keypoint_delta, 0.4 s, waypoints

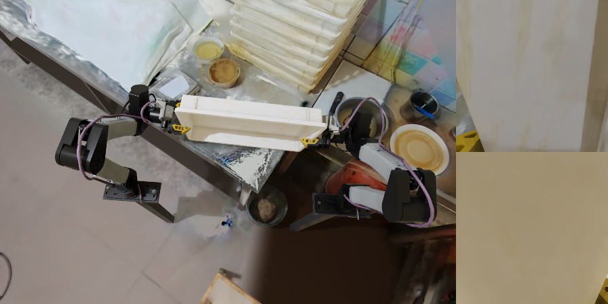R 278 832 424, -97 16 20, 18 -14 97, 57. L -134 828 468, 99 7 -11, -12 20 -97, 59. Camera 1003, 1 92 38, 100 -1 0

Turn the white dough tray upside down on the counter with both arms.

R505525504504520525490444478 L506525511504534533499463483
